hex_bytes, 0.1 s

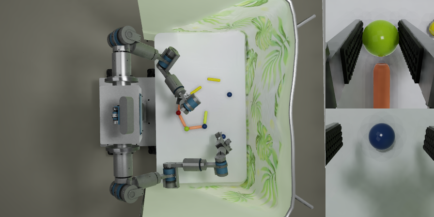R 442 1922 -189, 27 94 21, 61 0 -80, 74. L 174 1953 105, 5 95 31, 98 0 -18, 33. Camera 1991, 2 100 0, 100 -2 0

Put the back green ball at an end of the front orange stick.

80080080080080080032B7FB805813800800800C1E
